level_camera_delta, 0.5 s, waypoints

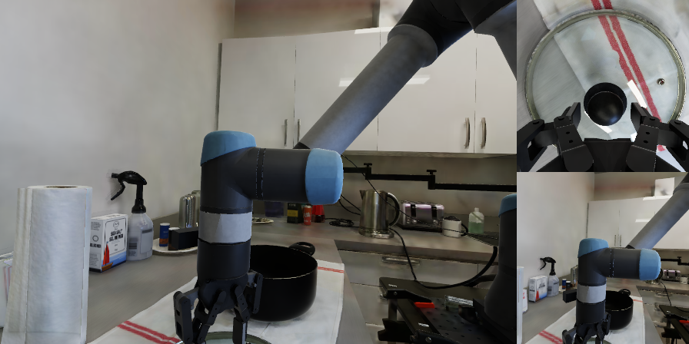R -44 249 359, 0 100 0, 74 0 67, 58. Camera 320, 0 0 100, 100 -4 0

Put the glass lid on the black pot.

R501507500500501500496
